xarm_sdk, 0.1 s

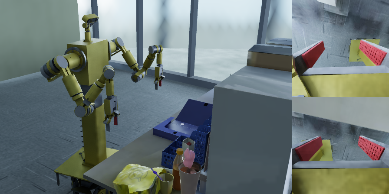R 412 -430 135, 2 0 -100, -2 -100 0, 83. L 401 432 129, -3 2 -100, 0 -100 -2, 83. Base. Camera 1225 -1884 941, -35 87 -34, 93 38 0
right.set_servo_cartesian([412.1, -430.3, 134.5, -179.9, -1.1, -1.4])
right.set_gripper_position(850)
left.set_servo_cartesian([400.9, 431.9, 129.4, -179.1, 1.5, -0.2])
left.set_gripper_position(850)
base.move(0.0, 0.0, 0.0)

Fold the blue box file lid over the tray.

left.set_servo_cartesian([400.9, 431.9, 129.4, -179.1, 1.6, -0.2])
base.move(6.0, 7.7, -0.1)
